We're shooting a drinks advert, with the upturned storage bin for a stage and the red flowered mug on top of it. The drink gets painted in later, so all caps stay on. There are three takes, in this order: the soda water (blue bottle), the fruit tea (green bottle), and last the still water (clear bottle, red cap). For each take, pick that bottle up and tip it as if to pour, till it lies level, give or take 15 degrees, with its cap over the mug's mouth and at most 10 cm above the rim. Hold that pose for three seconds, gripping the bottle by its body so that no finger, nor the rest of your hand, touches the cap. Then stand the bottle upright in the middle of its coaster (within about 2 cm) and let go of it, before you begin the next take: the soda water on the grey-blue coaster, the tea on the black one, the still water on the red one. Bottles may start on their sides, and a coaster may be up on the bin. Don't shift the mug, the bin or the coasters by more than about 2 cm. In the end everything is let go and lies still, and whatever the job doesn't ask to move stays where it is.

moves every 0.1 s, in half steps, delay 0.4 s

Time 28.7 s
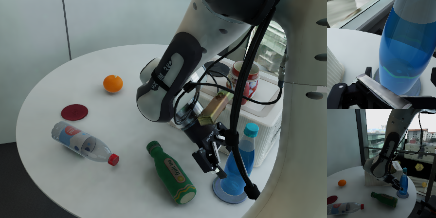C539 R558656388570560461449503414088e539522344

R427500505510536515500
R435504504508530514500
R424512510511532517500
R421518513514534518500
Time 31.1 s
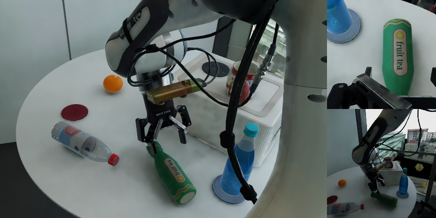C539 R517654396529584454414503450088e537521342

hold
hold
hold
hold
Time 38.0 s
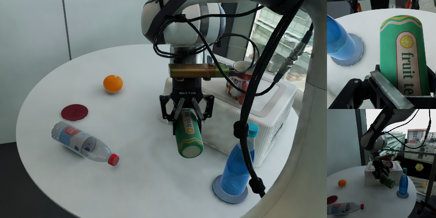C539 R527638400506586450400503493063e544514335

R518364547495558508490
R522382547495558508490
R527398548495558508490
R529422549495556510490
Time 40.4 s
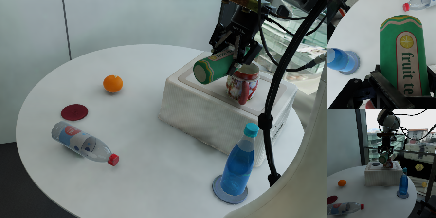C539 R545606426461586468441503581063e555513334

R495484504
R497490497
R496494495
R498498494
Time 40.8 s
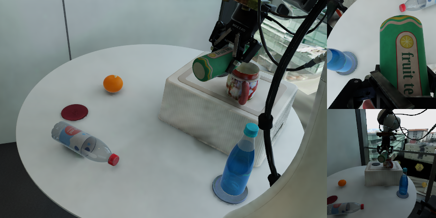C539 R544604428459586470442501581063e555514334

R499500496
hold
hold
hold
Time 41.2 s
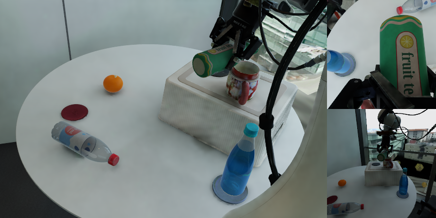C539 R544603429457585469442500582063e556514334

hold
hold
hold
hold
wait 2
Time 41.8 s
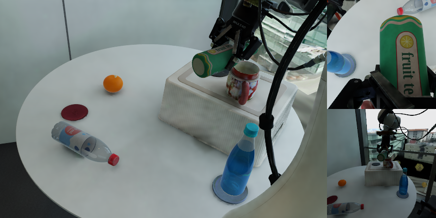C539 R543603428457585469442500581063e556514335

hold
hold
hold
hold
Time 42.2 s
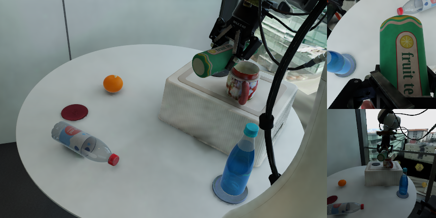C539 R543603428457585469442500581063e556514335

hold
hold
hold
hold
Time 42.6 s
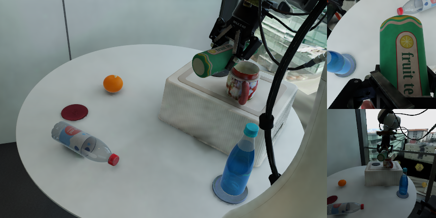C539 R543603428457585469442500581063e556514335

hold
hold
hold
hold
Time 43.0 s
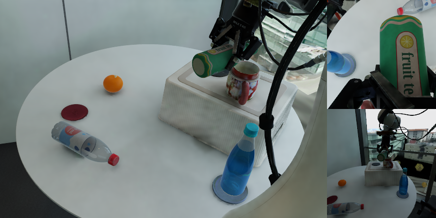C539 R543603428457585469442500581063e556514335

hold
hold
hold
hold
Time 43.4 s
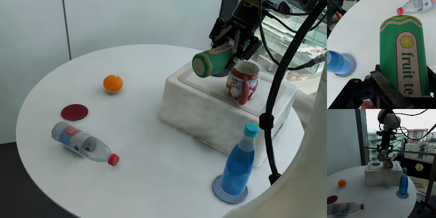C539 R543603428457585469442500581063e556514335

hold
hold
hold
hold
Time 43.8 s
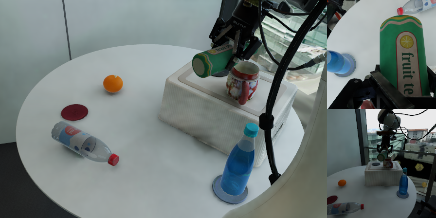C539 R543603428457585469442500581063e556514335

hold
hold
hold
hold
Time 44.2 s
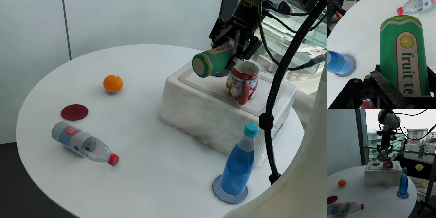C539 R543603428457585469442500581063e556514335

hold
R501500508506502489490
R503498518513502478490
R503496531521504464490
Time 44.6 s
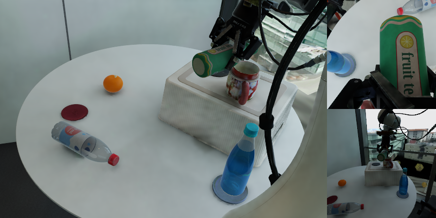C539 R543602428457585469442500581063e555514334

R500496539523506455490
R496496540526508449490
R495496543527510449490
R500498545529510448490
R505500547532510449490
R509500552532510449490
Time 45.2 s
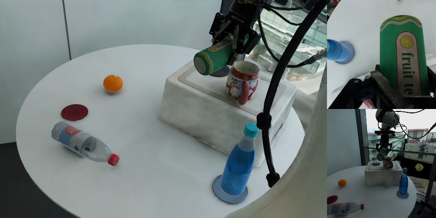C539 R545601433469592477442501581063e553512332

R511500556532510449490
R511500562532510449490
R510500569533508451490
R511504577533506451490
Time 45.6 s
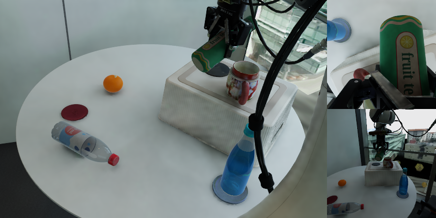C539 R545600440493599490445505584063e549510328

R512506586533506451490
R513514596533506451490
R514518602533506451490
R514522608533504451490
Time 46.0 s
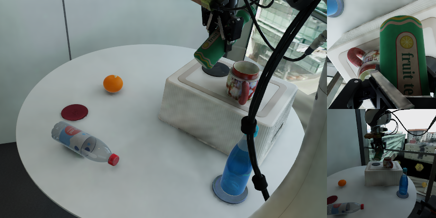C539 R547599447518598503450506586063e546509327

R516522614533504451490
R519526615533502451490
R519530617534502450490
R517534611533500453490
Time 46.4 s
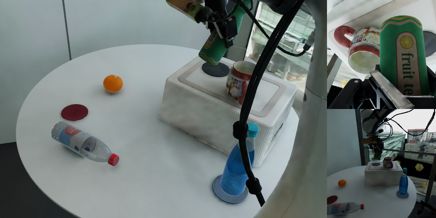C539 R551600456541590515455506589063e542512331

R515536606530500456490
R509538595526498462490
R503540587524496467490
R496526568517496476490
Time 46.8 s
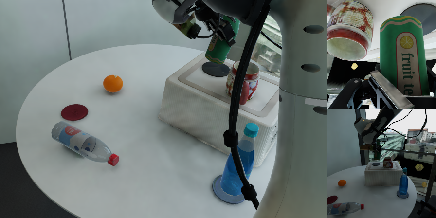C539 R556604467561575523460505591063e536519338

R489528554513494484490
R484526543509492490490
R481522535507492491490
R482522531508492493490
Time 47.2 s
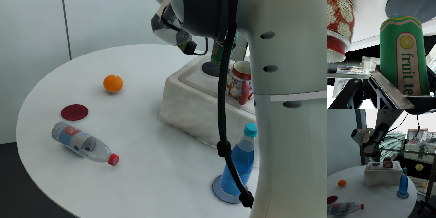C539 R561610476574562528463502593063e531527346

R481522529508492493490
R481522529506492493490
R481522529506492493490
R481522529506492493490
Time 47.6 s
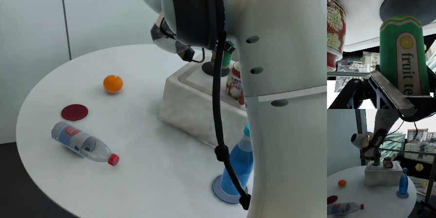C539 R561614478576559529463502593063e529531349

R483516528507492495490
R483514528507490495490
R483514528506490493490
R483512528506490493490
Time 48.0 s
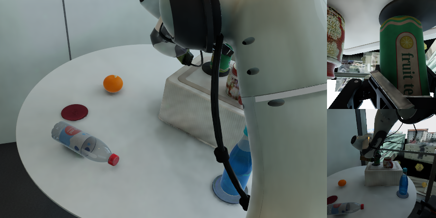C539 R561617478576558529464502593063e529533350

R482512526506492493490
R482512526507492495490
R482512526507492495490
R482512526505492496490
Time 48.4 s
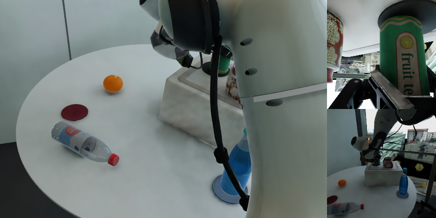C539 R561619479576558529463502593063e529533350

R482512526505492496490
R483512524505492496490
R486512518503494497490
R490510512
R493512509
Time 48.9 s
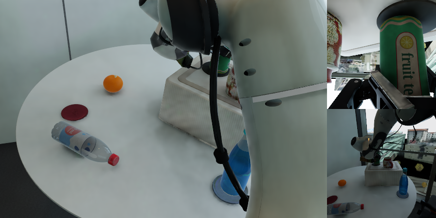C539 R561619479576557530463501593063e528534351

R494512507
R493512505
R495512504
R494512502
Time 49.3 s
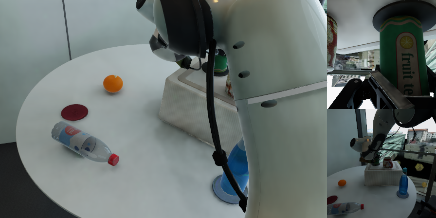C539 R560619481577555532461501592063e527535351

R494512502
R494512502
R494512502501498502525
R494512502501498502525
R496512501501498502525
R499508496499500503518
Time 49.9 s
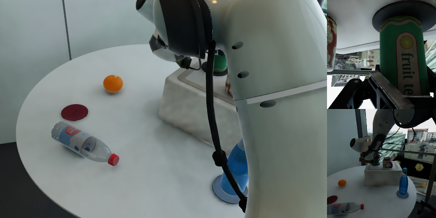C539 R560619482577555533461501592063e527535351

R503504492498502501509
R503498492
R503498492
R503498492
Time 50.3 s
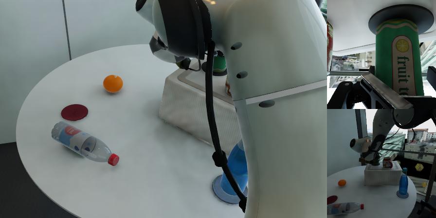C539 R558620483576555534459500591084e527536352

R503498492
R503498492
R503498492
R503498492
R476478481
R447458469
R420454458500504504500
R403460448499504509500
R400474440499506513500
R407504437497510520500
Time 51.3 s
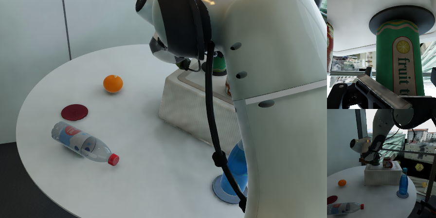C539 R558619482576555534460500591088e526536351

R417526435497512527500
R422542438498514529500
R445536451498512522500
R444536449499514524500
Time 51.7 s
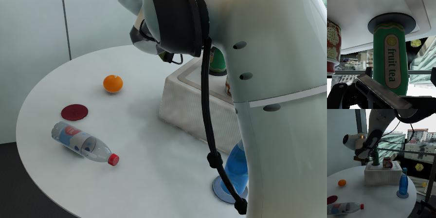C539 R545613478575557533461498592088e523532347

R436538445500514528500
R427540438500516532500
R441530448501512525500
R439528448501512525500
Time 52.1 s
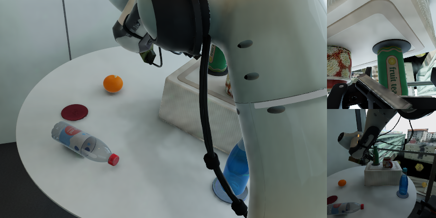C539 R533618472569566529467493594088e522531345

R434532446501514530500
R426538441500516534500
R419540439502516538500
R417540440504516539500
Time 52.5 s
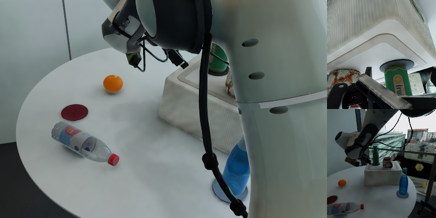C539 R525623466563574525474489596088e521530344

R419538441504514539500
R419538439504516539500
R420536437504516539500
R423534440504516539500
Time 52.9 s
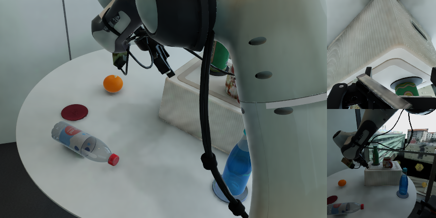C539 R514628459553582520484486598088e521528343

R424534437504518539500
R424534435503518542500
R432530440504518539500
R431528439502518540500
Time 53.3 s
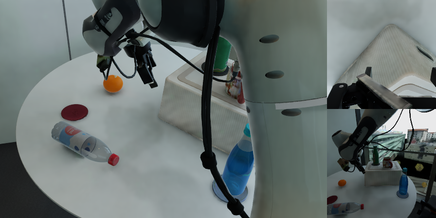C539 R502634452540590518494483598088e522526341

R431528439503520542500
R440522444504518537500
R439522442504518539500
R438524438504520544500
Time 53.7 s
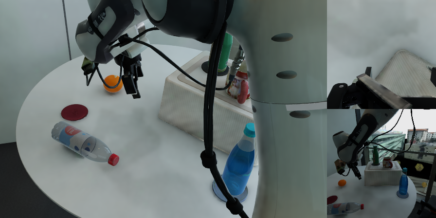C539 R491639445525595516505482598088e522523338

R447520445504518537500
R448520443504520539500
R443520441505522541500
R452514448503518535500
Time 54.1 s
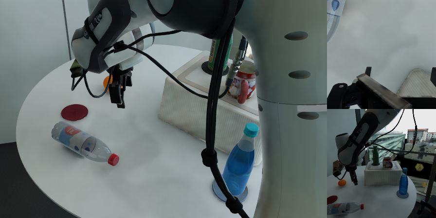C539 R481644438509598516517483597088e523521336

R451514444504520537500
R449514445504522539500
R460510453505518535500
R465510454504516533500
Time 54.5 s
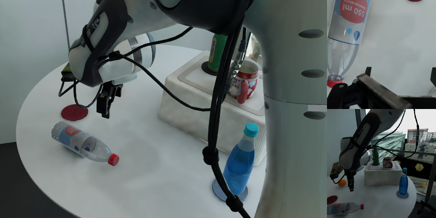C539 R471649430493598516528486595088e525520335

R472508461504514528500
R474508467506512526500
R478508472507510523500
R481510477505508519500
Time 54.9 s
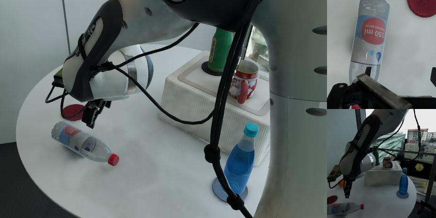C539 R463652423477596518539492592088e526519336

R485510484505508518500
R489510489505508513500
R491510493505506513500
R492508497504504509500
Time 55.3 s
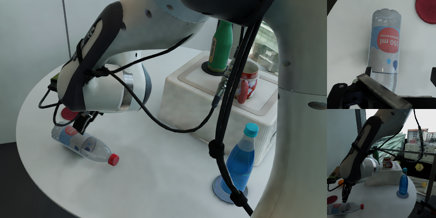C539 R458653417466592521545497589088e529519337

R492508497504504509500
R492506497504506511500
R492506497505506509500
R497506499505504507500
